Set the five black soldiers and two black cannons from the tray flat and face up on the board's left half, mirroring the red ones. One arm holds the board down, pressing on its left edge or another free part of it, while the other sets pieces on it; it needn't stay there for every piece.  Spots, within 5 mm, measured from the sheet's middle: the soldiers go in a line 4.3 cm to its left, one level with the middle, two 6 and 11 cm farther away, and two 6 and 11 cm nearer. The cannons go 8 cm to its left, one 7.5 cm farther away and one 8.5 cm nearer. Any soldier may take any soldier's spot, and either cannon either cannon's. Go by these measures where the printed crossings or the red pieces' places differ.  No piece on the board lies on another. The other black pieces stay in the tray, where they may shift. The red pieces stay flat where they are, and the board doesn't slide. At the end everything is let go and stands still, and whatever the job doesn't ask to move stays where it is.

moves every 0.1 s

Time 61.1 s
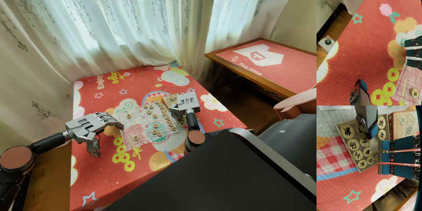C546 R534652378522598502448514416015e596633326 L429648325481597484509517598145e382615228 E468546

R510500503
R509501503
R508501504
R508500504
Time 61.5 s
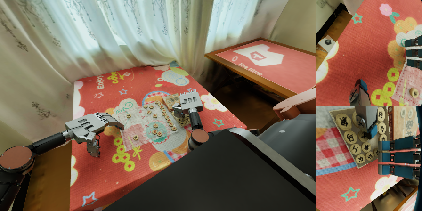C546 R538652380522598502448514416015e600632326 L429648325481597484509518598145e382615228 E468546

R509500504e508502495
R509500504e508502494
R508501504
R504500503
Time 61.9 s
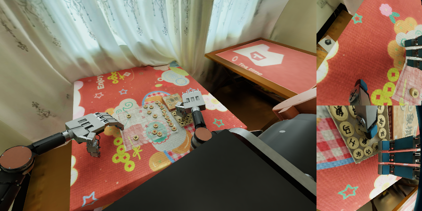C546 R541652382522597502448514416015e604633325 L429648325481597484509517598145e382615228 E468546

R502499500
R501497500
R500495500
R497496498501507501510
